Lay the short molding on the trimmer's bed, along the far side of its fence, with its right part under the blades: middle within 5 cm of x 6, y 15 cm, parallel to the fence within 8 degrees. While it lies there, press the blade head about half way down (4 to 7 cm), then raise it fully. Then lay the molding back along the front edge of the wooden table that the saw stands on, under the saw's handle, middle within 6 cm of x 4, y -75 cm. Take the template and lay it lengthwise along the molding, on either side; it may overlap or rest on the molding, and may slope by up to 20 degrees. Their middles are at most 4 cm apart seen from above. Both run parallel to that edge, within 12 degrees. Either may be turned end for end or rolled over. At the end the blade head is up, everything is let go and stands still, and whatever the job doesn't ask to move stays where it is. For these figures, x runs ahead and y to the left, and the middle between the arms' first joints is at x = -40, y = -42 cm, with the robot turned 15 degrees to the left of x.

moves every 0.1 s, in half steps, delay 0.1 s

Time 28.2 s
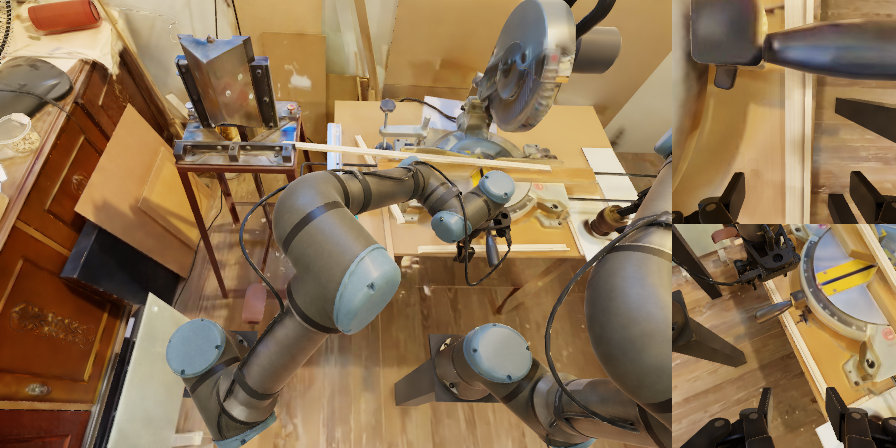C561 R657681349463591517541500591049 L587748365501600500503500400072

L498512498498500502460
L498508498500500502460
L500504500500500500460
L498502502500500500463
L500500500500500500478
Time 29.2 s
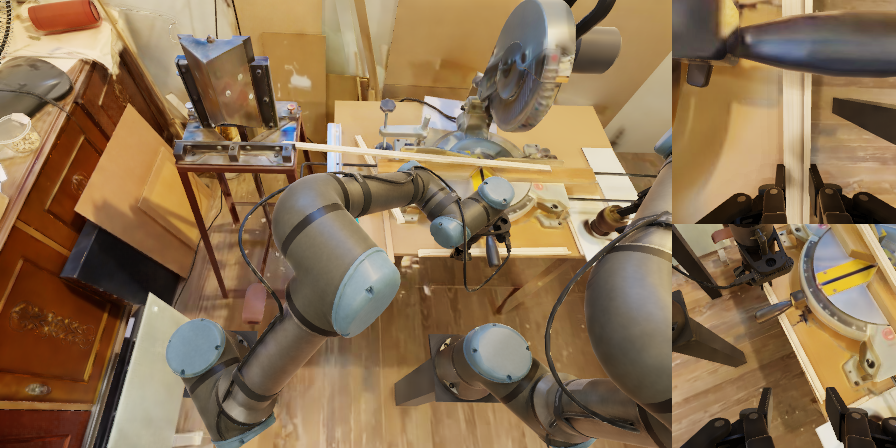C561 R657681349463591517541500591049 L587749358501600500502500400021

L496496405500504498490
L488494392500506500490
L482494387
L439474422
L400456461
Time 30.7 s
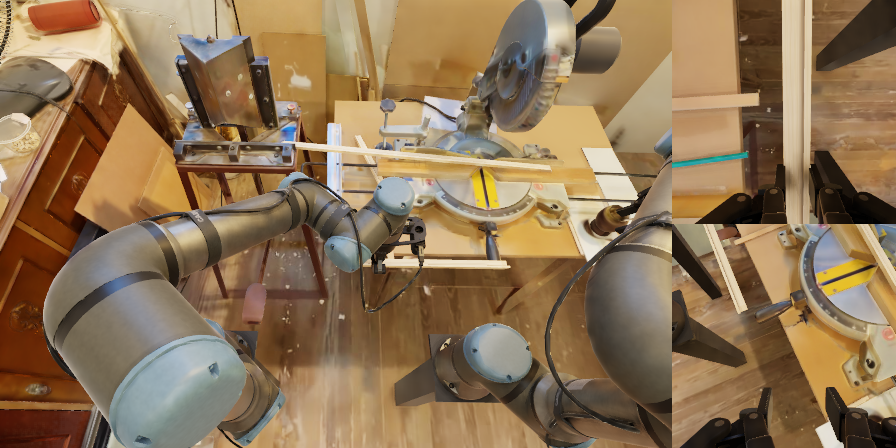C561 R657681349463591517541500591049 L523724344501600500499500400022

L352466539
L354468542
L353472546
L353474548
L353476548
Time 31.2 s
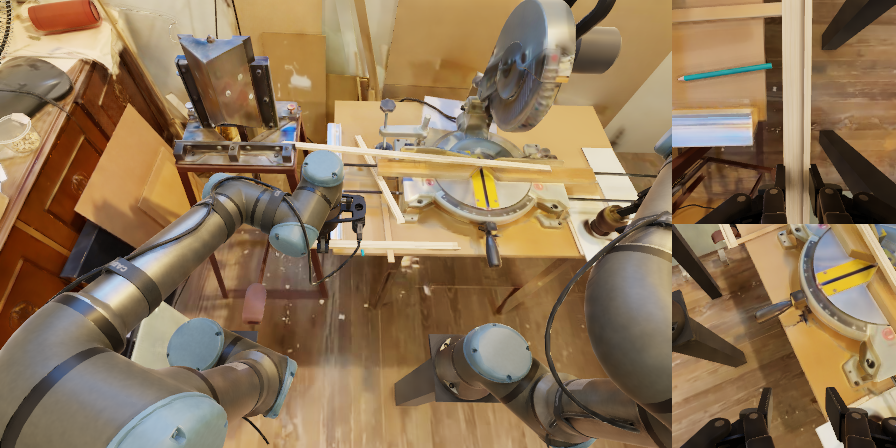C561 R657681349463591517541500591049 L490717353501600500499500400022

L355474548
L355476546
L353476548
L353476548
L353474548
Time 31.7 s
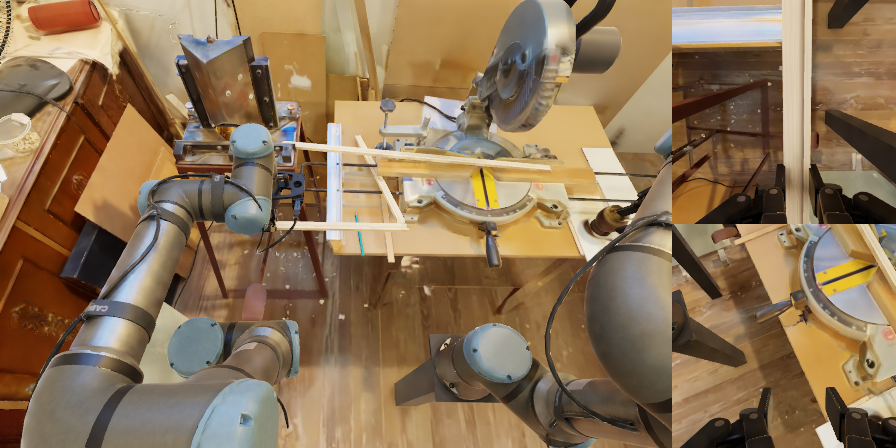C561 R657681349463591517541500591049 L457711364501600500499500400022

L355474548
L355476548
L355476548
L353476548
L353476548
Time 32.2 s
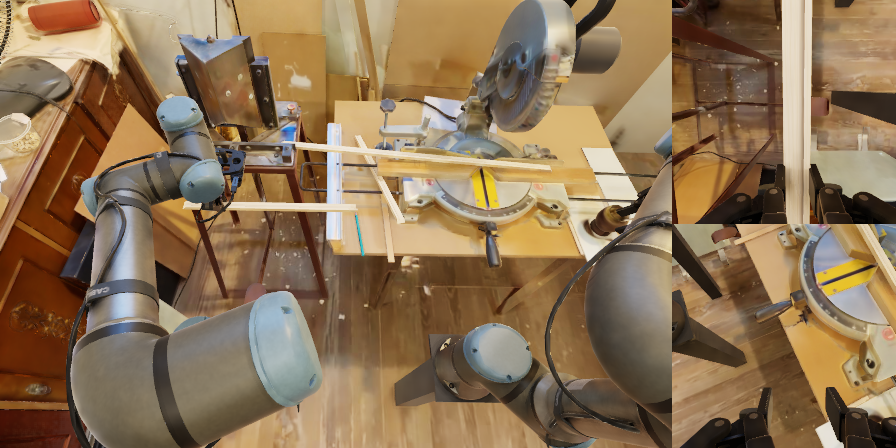C561 R657681349463591517541500591049 L424706375501600500499500400022

L355476548
L358478554
L359478561500502502490
L364480573
L367482582
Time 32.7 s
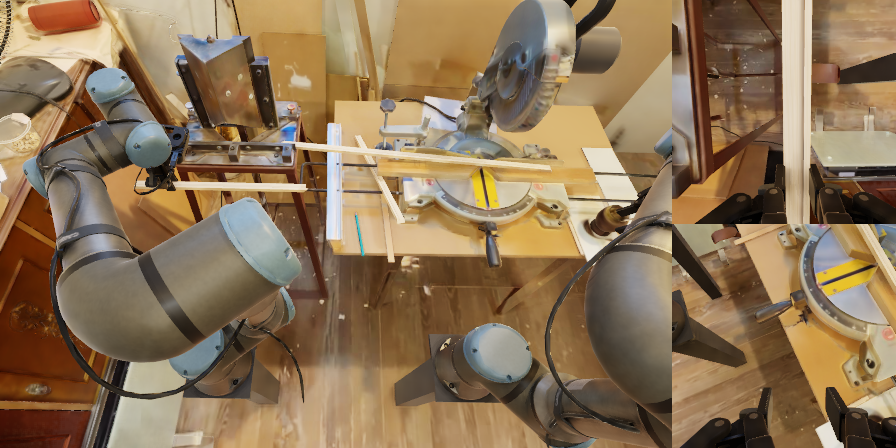C561 R657681349463591517541500591049 L389700389500600500498500400022

L384486590
L398490590
L430494574
L448498556
L479500525
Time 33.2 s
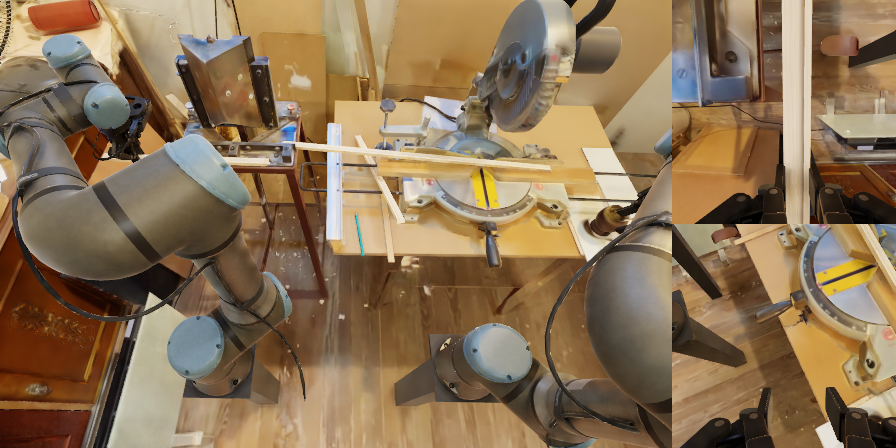C561 R657681349463591517541500591049 L369698405500600500498500400022

L490500513
hold
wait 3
L499502520
L501504540
L503508571
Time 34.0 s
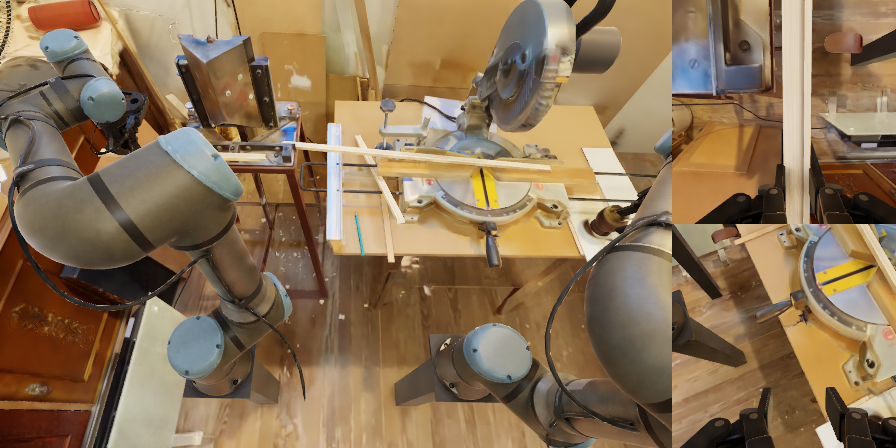C561 R657681349463591517541500591049 L367698410500600500498500400022

L503512585
L503514589
L502512581
L501514573
L501516573
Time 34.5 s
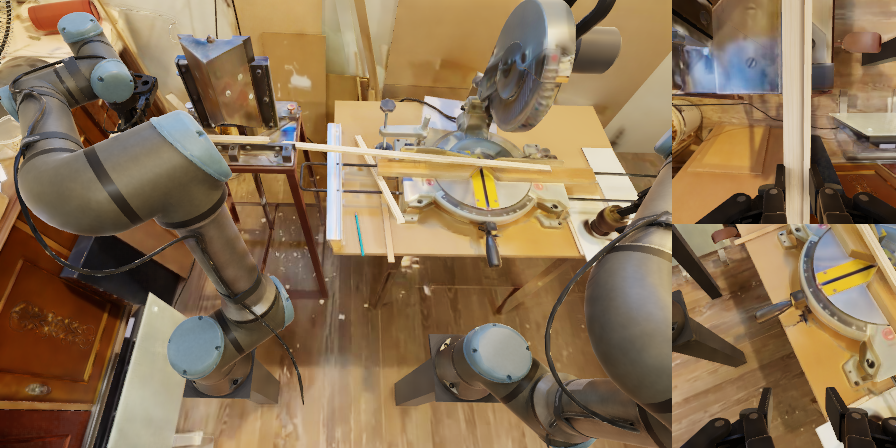C561 R657681349463591517541500591049 L368700428500600500498500400022

L500532546
L501544522
L500550500
L500548498
L501536496
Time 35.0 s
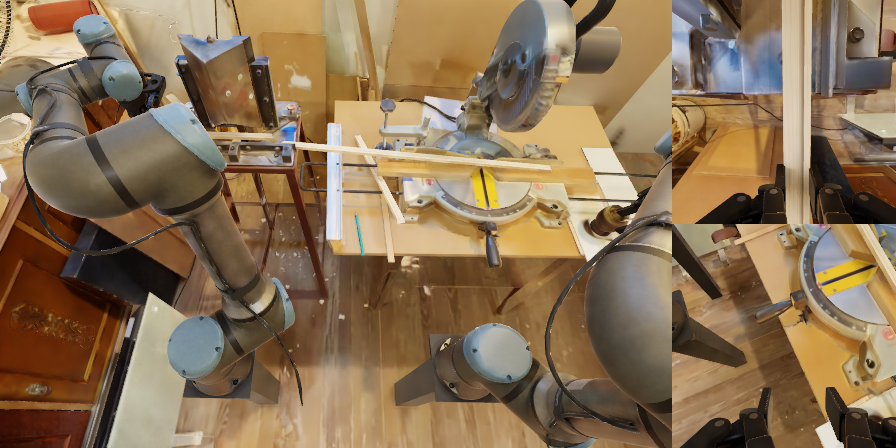C561 R657681349463591517541500591049 L368708435500600500498500400022

L498526498
L498512498
L498506498
hold
hold
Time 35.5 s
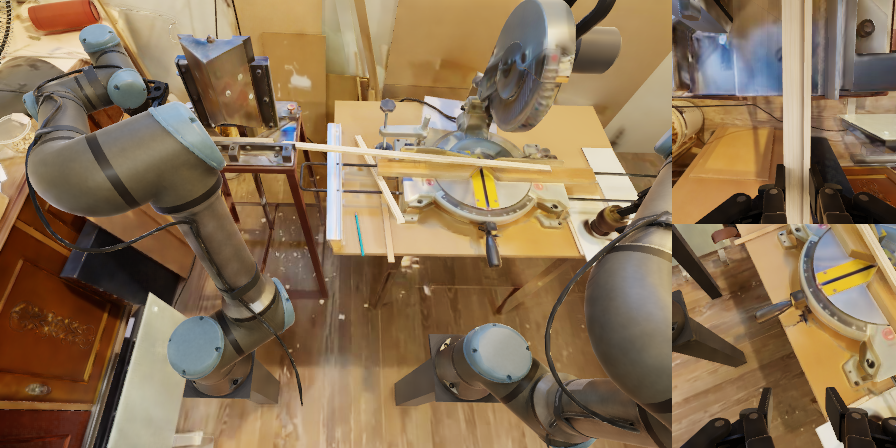C561 R657681349463591517541500591049 L368712435500600500498500400022

hold
L498500500500500500519
L500498500500500500519
L500476498500500500519
L500452498500500500512
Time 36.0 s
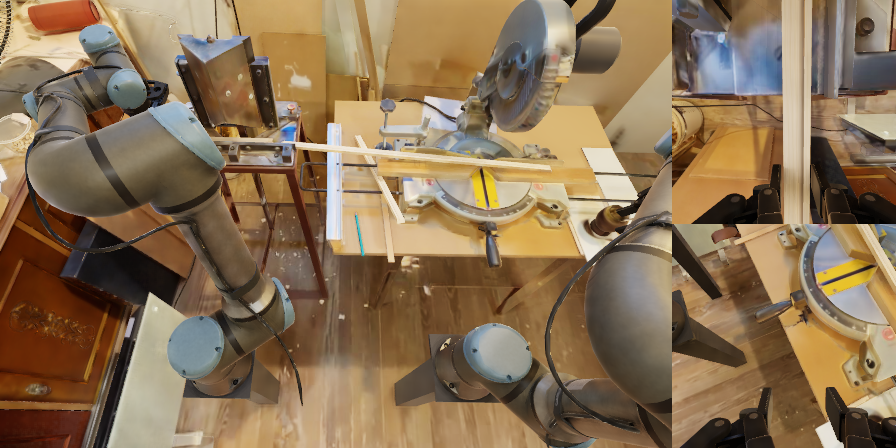C561 R657681349463591517541500591049 L368712435500600500498500400034

L504456454501498494500
L507478410502498488500
L513508365502496482500
L514520357503498480500
L521542353501496478500
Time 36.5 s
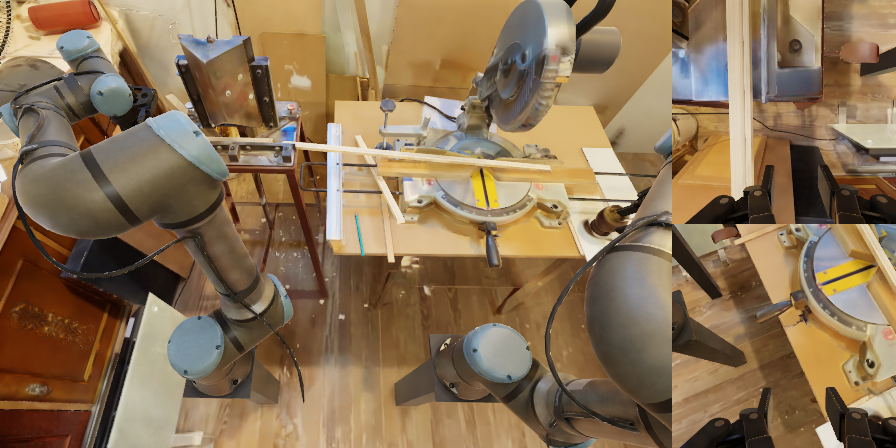C561 R657681349463591517541500591049 L369707418508600500500500400041

L526554360501496478500
L540580378501496476500
L548596393503496476500
L559614417503496476500
L563620429501496478500
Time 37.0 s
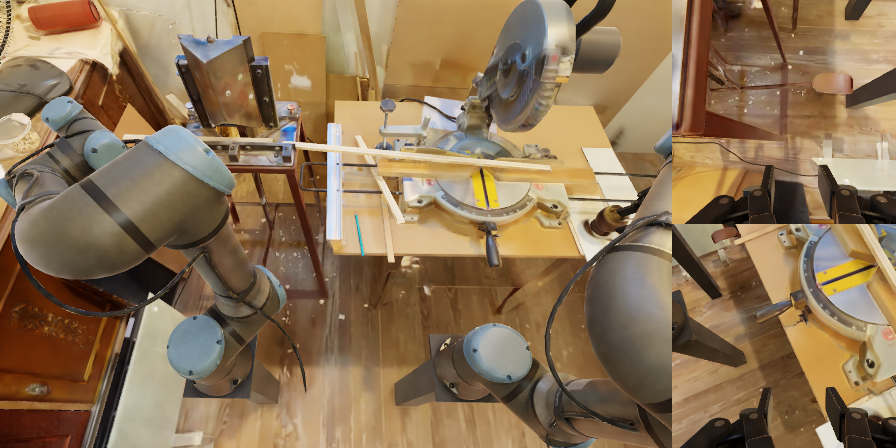C561 R657681349463591517541500591049 L377724390526597502503501400041

L567628448501498478500
L568634456501498476500
L569638466501496478500
L570638471501496478500
L572640475501496478500
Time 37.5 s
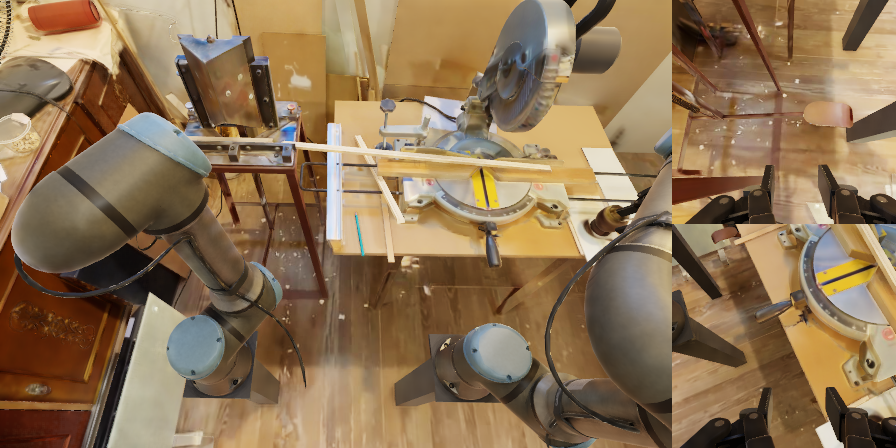C561 R657681349463591517541500591049 L393756378543590503506501400041

L572638477501496478500
L571640479501496478500
L571638479501498480500
L573638479501498478500
L573638479501496480500
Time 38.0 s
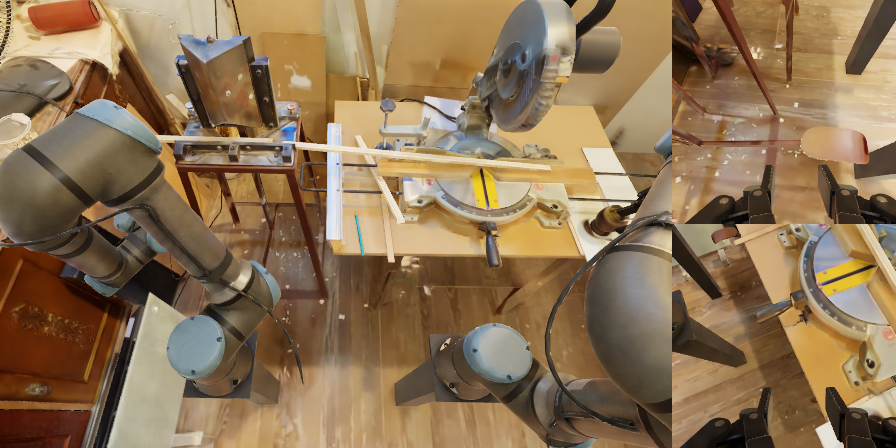C561 R657681349463591517541500591049 L407784373556583505508501400041

L573638477501496478500
L570638477501496480500
L556622475502498482500
L543608475502498488500
L524592469501498492500
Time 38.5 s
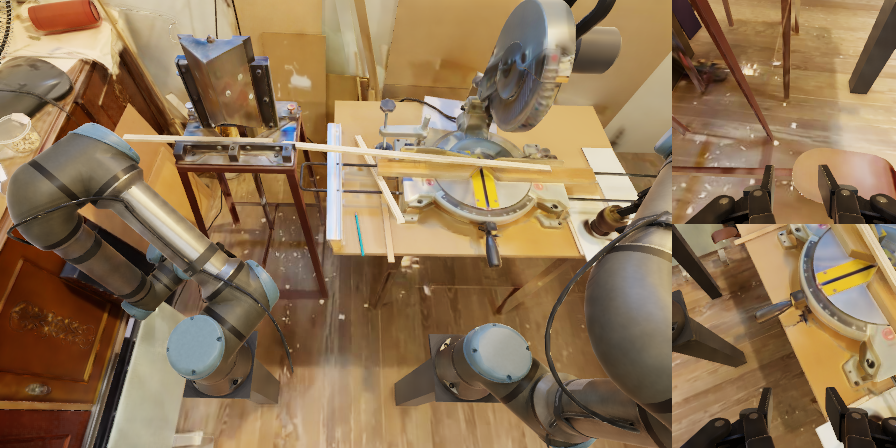C561 R657681349463591517541500591049 L422814368567574507510500401041

L513588465
L503584462
L501584462
L501586464
L500588466
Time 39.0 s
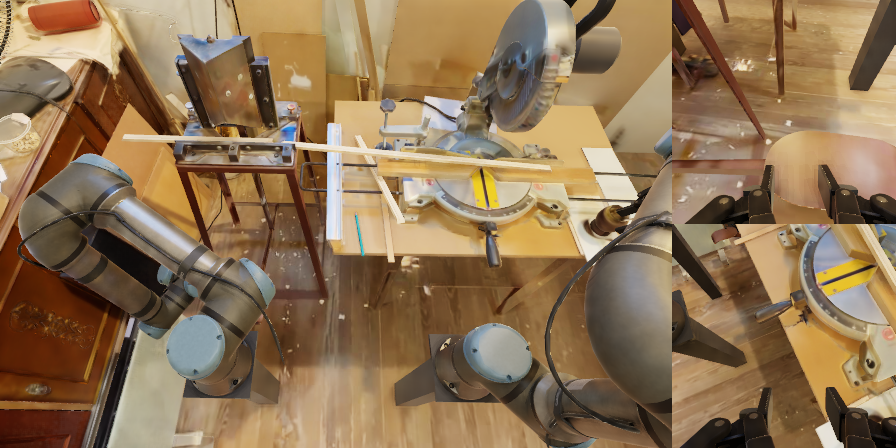C561 R657681349463591517541500591049 L424834360569572508511500401041

L500588470
L502588472
L501588474
L501590476
L501590478
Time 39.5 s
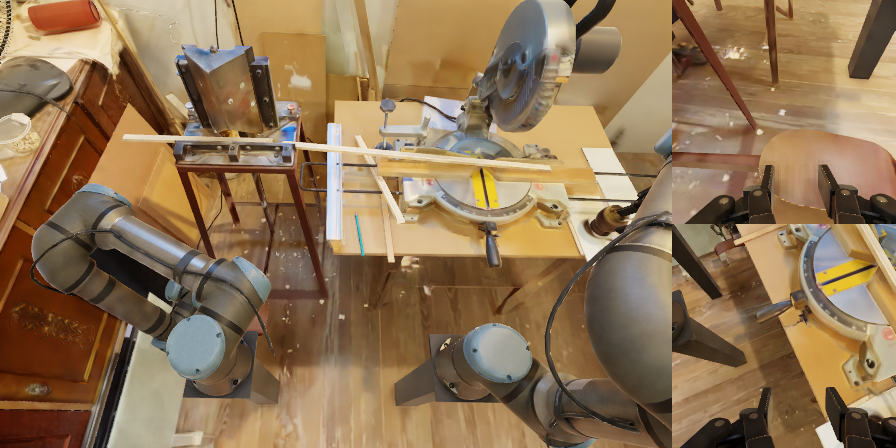C561 R657681349463591517541500591049 L424853354569572508511500401041

L500592482
L502576486
L501562490
L501532494
L500516498
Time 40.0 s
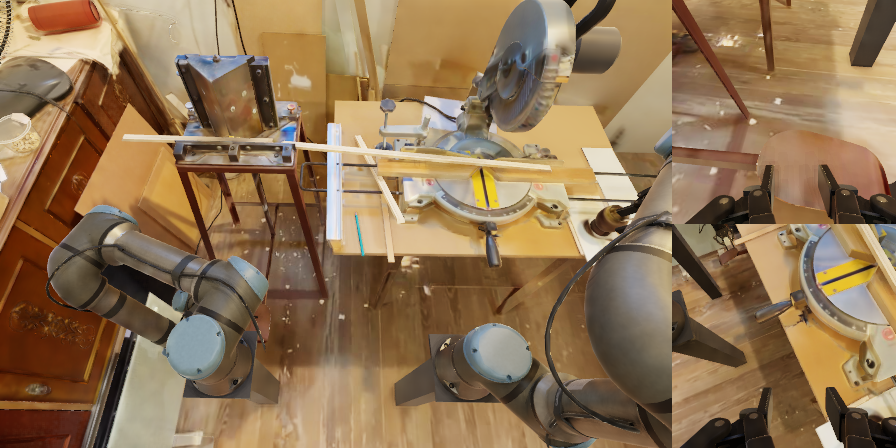C561 R657681349463591517541500591049 L424870351569572508511500401041

hold
hold
L480496499500500500460
L460490499500500500460
L444510497500500500461
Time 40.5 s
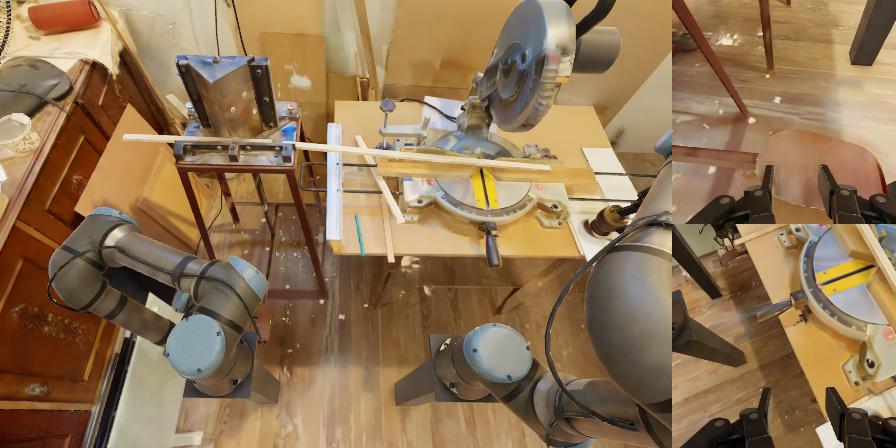C561 R657681349463591517541500591049 L423871350569572508511500401032

L444536495500500500475
L469566494500500500490
L493574493
L529566496
L545552496
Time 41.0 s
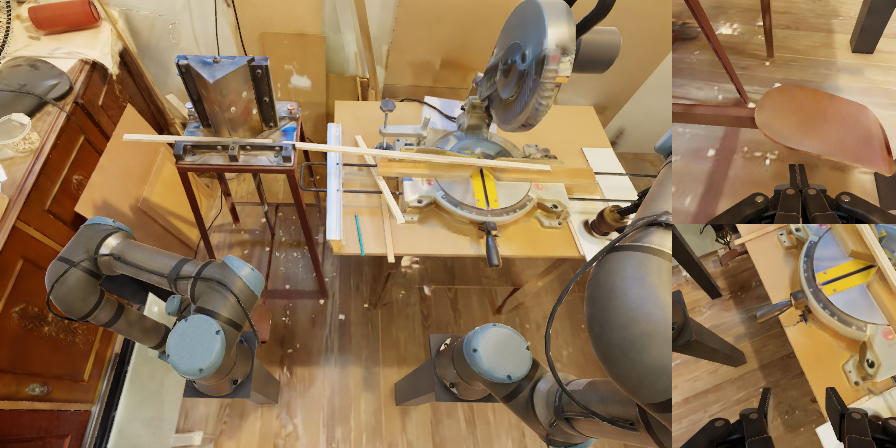C561 R657681349463591517541500591049 L415881349569572508511500401001

L543520497
L526496499
L510472501
L501466504
L501454504
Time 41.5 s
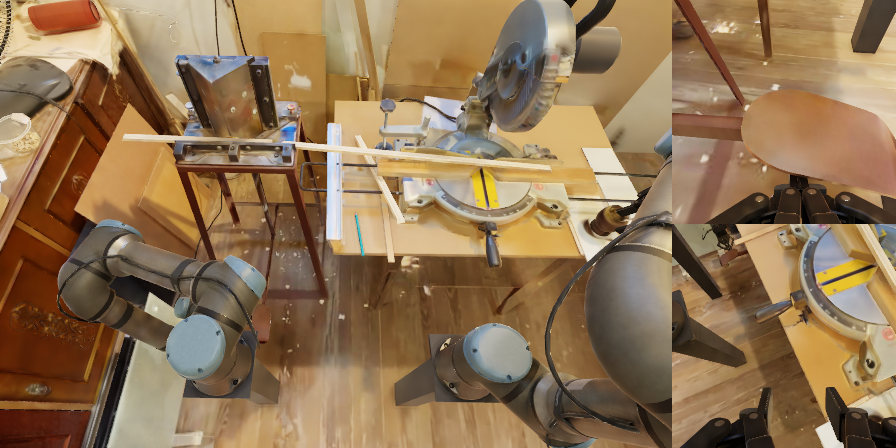C561 R657681349463591517541500591049 L421883349569572508511500401001

L505446505
L505440505
L505440505
L505440505
L505438507
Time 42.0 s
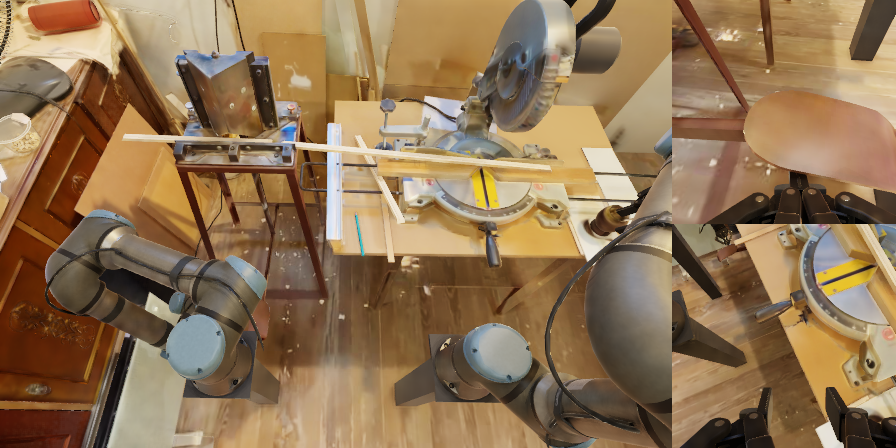C561 R657681349463591517541500591049 L420871350568572508511500401000

L507440507
L507440509
L507440509
L507438511
L507440511
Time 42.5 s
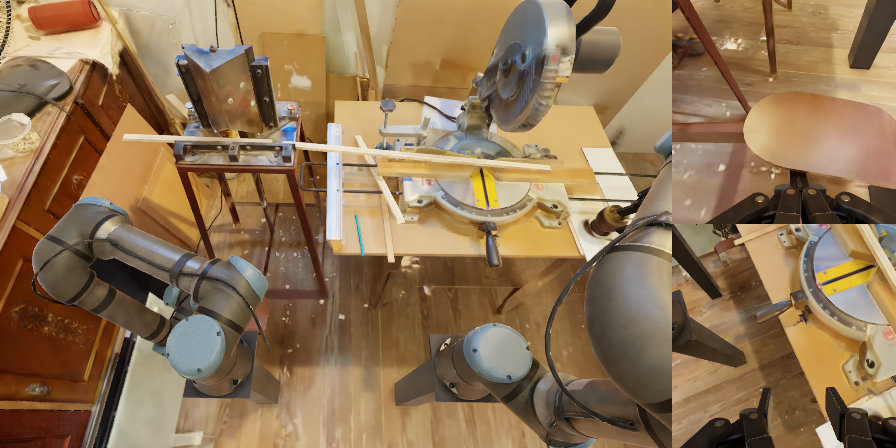C561 R657681349463591517541500591049 L420859352568573508511500401000

L508440513
L506442513
L506442513
L507456511
L509466509
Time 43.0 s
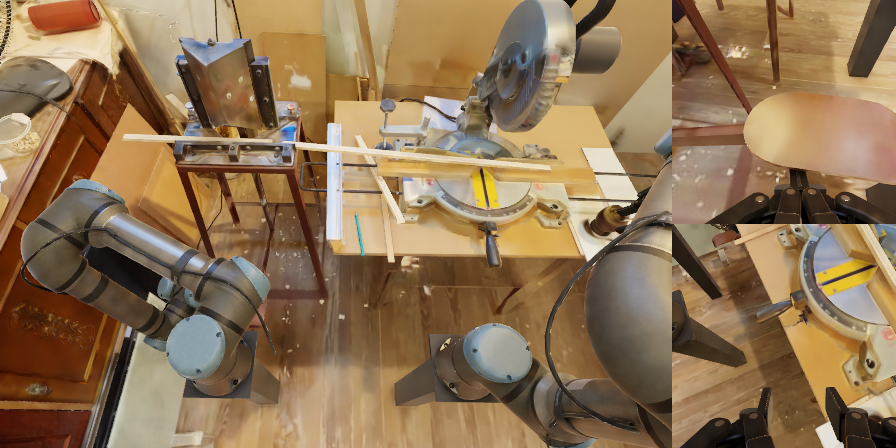C561 R657681349463591517541500591049 L419845356568573508511500401000

L509478505
L509476505
L510484503
L508490501
L508496499
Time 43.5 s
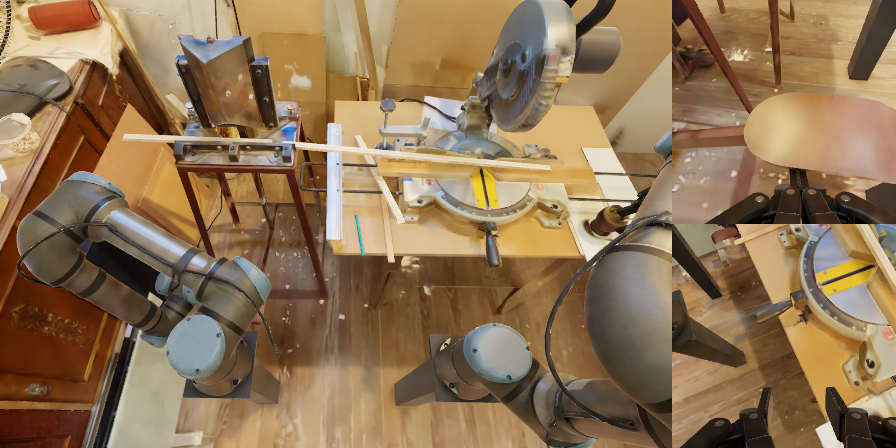C561 R657681349463591517541500591049 L419842357568573508511500401000

L508496499
L508496499
L508498499
L508498499
L508498499
L488498498500500498540
L468500500500500498540
L446470499500500498540
L435442502500500500540
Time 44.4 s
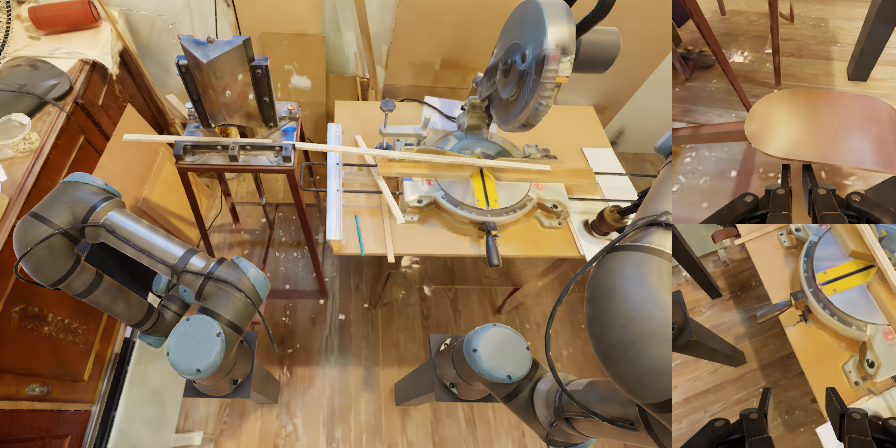C561 R657681349463591517541500591049 L416842357569572508511500401019

L433396505500500502540
L433376507499502504540
L435358516499502508539
L439356522500502512527
L445354533500502516515
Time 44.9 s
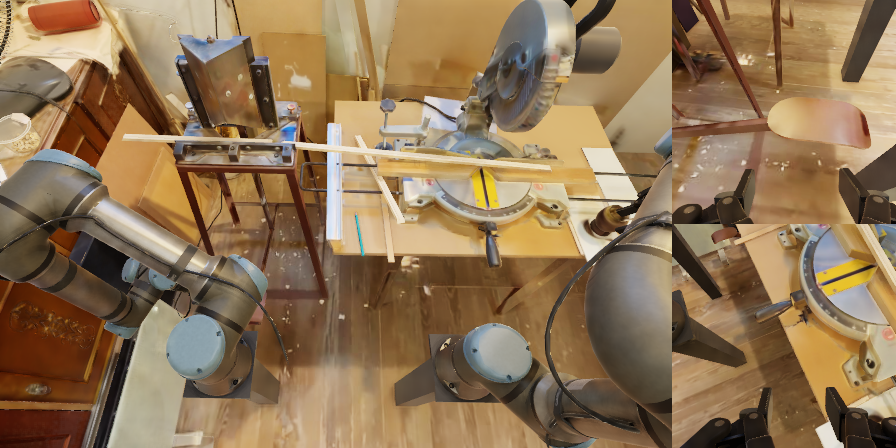C561 R657681349463591517541500591049 L402817358567574507510500401079

L449354538499502520500
L450354542497504522500
L452354540497504522500
L452354542499504522500
L450356542499502522500
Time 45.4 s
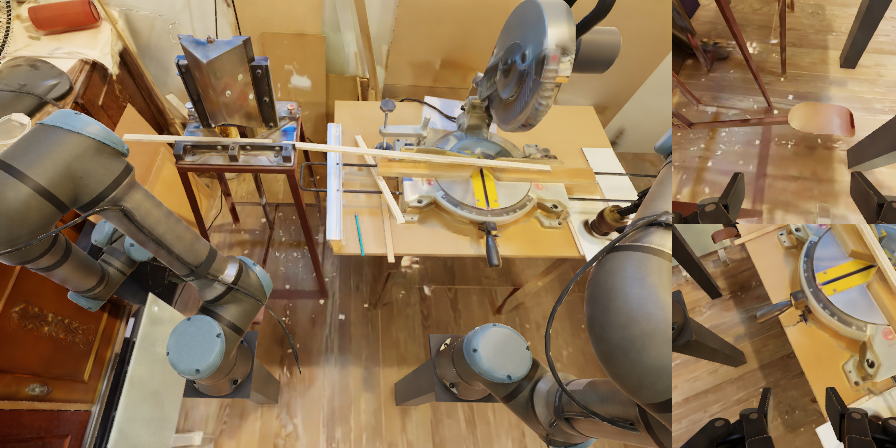C561 R657681349463591517541500591049 L390785367555583505508500400088

L450356542499502522500
L450354542499504520500
L452354544499504522500
L453354548499504522500
L455356553499502522500
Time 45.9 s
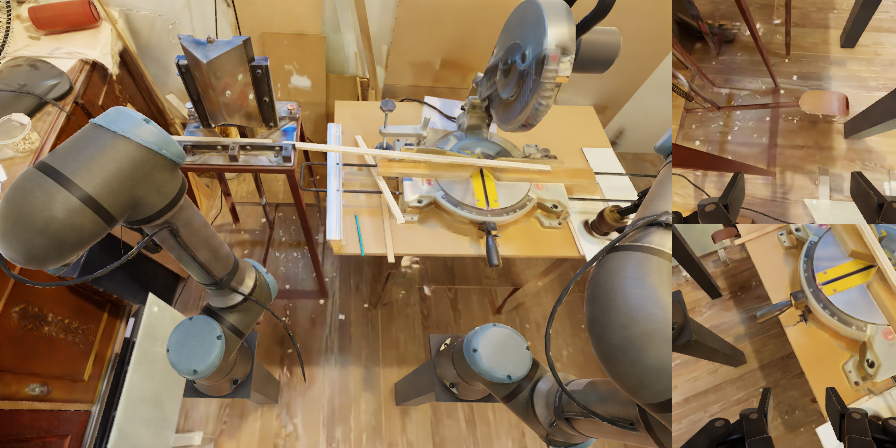C561 R657681349463591517541500591049 L379752376541591503505501400088

L456358557499504522500
L459362567499504524500
L464366576499504524500
L470374591499504524500
L475384602499504524500
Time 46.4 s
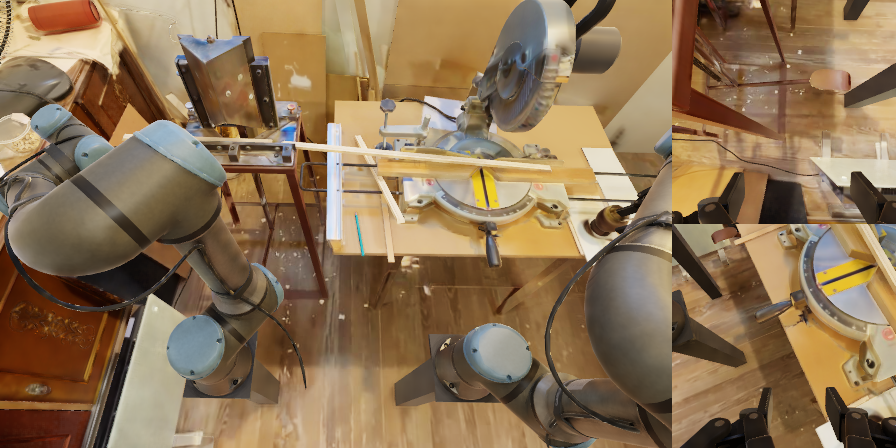C561 R657681349463591517541500591049 L370721391524597501503501400088

L488408624499506522500
L499430637499504522500
L509452646499506520500
L513460649499504520500
L513498621500504514500
